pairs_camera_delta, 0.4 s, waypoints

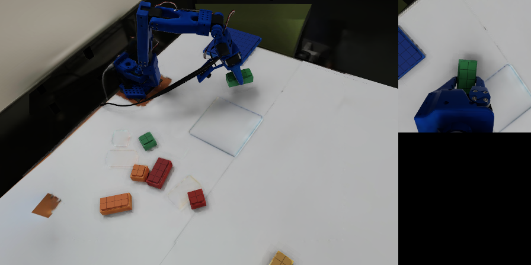R 96 -145 814, 35 58 74, 28 69 -67, 31. Camera 626, -11 -59 -80

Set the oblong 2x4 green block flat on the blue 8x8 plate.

position x=-7 y=-97 z=+75 rotation rx=-3.3 ry=-14.9 rz=-21.6 grip=-12
